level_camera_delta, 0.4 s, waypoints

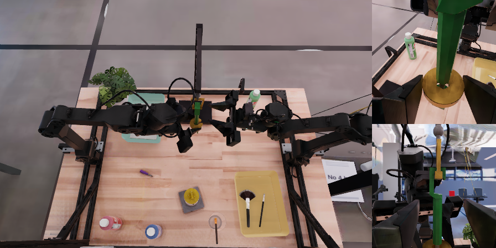R 72 622 329, -94 -34 5, 5 -1 100, 49. L 23 689 326, 81 51 28, 33 0 -94, 44. Camera 1025, -1 90 43, 100 1 0

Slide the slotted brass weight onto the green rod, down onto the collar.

R500500500500500500501 L502504501500500499487
